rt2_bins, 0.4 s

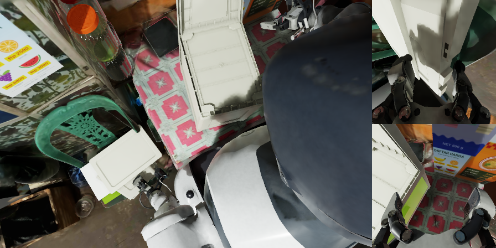R 454 -337 399, 78 24 -58, 29 -96 0, 120. L 163 415 -164, 64 37 -67, -64 -22 -73, 70. Camera 128 160 1072, 17 -9 -98, -45 -89 0

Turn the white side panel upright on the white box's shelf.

0 128 128 128 128 128 128 0 134 129 130 128 127 128 109
